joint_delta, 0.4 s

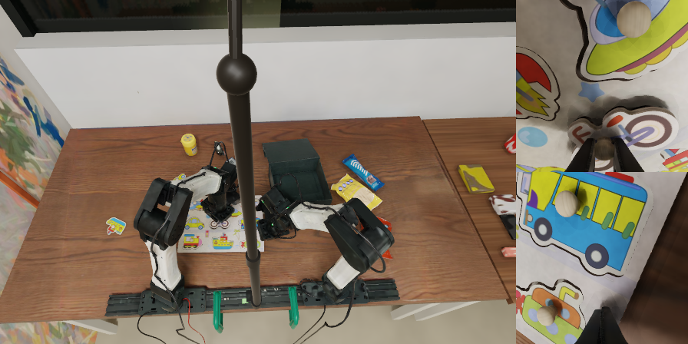R joints 37 89 36 -17 -16 24, 206 -37 20, 10 42 -90, 29 -88 -38, 0. L joints -27 107 66 -54 -2 16, 266 118 28, -8 8 -99, -69 -72 -1, 12. Camera -199 1 997, 56 -3 -82, -5 -100 0

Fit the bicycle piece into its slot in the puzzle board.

R500499486498505499500 L500509494504499509488
